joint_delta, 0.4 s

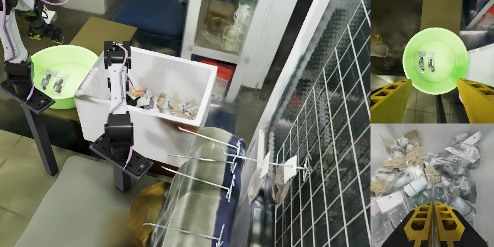R joints 42 167 93 -30 45 106, 346 -79 114, 34 -65 -68, -87 -50 4, 2. L joints 36 91 38 -11 4 8, 275 404 349, 41 19 -89, 43 -90 0, 80. Camera -490 -666 1300, 59 28 -76, 54 -83 12

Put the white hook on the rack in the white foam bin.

R500512508520491496552 L500500500500500500501
